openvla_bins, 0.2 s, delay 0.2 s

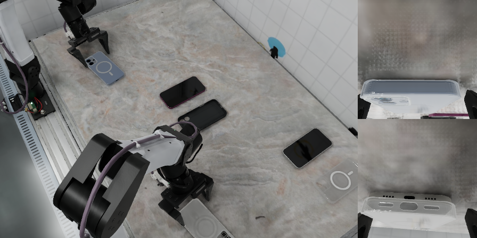R 39 236 811, 33 79 51, 72 -57 41, 91. L -290 -216 1099, 37 77 52, 71 -59 37, 90. Camera 832, 0 -53 -85

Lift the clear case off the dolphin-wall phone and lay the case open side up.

128 128 128 128 128 128 251 128 128 128 128 128 128 251
